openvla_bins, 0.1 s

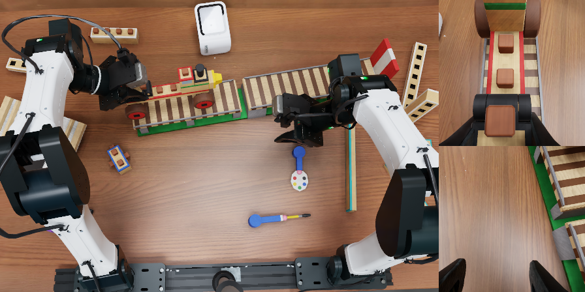R 135 -35 823, -69 23 69, 3 -94 34, 44. L -177 -124 828, 69 9 72, 18 94 -29, 31. Camera 910, 1 -31 -95

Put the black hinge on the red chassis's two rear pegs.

128 128 128 128 128 128 108 128 128 128 128 128 128 0
